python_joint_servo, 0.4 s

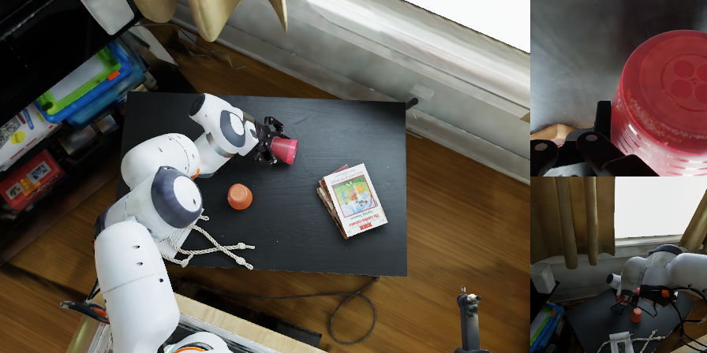R joints 41 91 -31 -74 -10 141 130, 605 17 47, 8 -68 -73, 100 8 4, 69. Camera 244 -82 1485, 18 8 -98, 35 -94 -2
arm.servo_j([0.715, 1.589, -0.544, -1.287, -0.177, 2.466, 2.274])
arm.gripper.move(0.069)

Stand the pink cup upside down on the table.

arm.servo_j([0.459, 1.285, -0.325, -1.601, -0.162, 2.740, 2.043])
arm.gripper.move(0.028)
